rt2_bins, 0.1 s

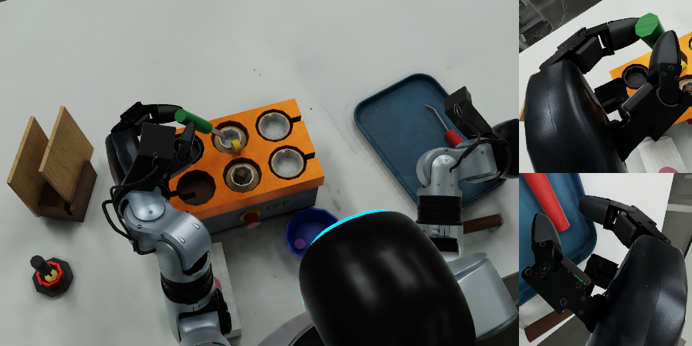R 243 -366 40, 36 6 -93, 11 -99 -2, 32, tips 12 66 132, 11 103 132, -36 41 63. L 350 64 230, 34 -91 -21, -94 -35 -2, 16, tips 5 -77 128, 5 -96 128, -41 -45 60. Camera -69 135 950, 40 -17 -90, -39 -92 0

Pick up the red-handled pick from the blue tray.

0 129 129 125 128 128 129 154 128 128 128 128 128 128 128 128 128 127 129 131 135 122 120 255 128 128 128 128 128 128 128 128 128
